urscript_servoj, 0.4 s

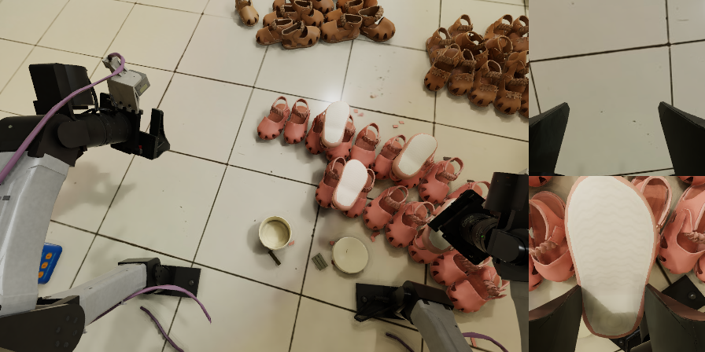R joints -9 51 52 -68 14 31, 162 -357 151, 35 -29 -89, -68 -74 -3, 54. L joints 7 75 76 -55 15 19, 312 314 218, 59 -19 -79, -29 -96 2, 86. Camera 58 3 722, 34 7 -94, 9 -100 -4
servoj([-0.1527, 0.8956, 0.9131, -1.1794, 0.2370, 0.5442]) # right
rq_move(97) # right
servoj([0.1236, 1.3120, 1.3238, -0.9623, 0.2677, 0.3251]) # left
rq_move(3) # left

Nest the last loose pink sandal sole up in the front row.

servoj([-0.1607, 0.8527, 0.7619, -1.0698, 0.2416, 0.5532]) # right
rq_move(217) # right
rq_move(0) # left
